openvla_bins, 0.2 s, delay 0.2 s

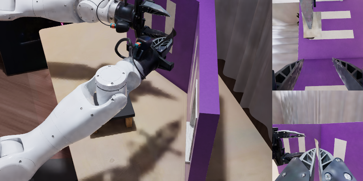R 89 -138 1173, 58 -57 59, 82 41 -41, 5. L 90 -202 1264, 90 31 -31, 0 71 70, 69. Camera 1033, 1 -71 -70

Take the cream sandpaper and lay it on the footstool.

137 129 121 128 134 133 0 136 123 134 128 117 117 206
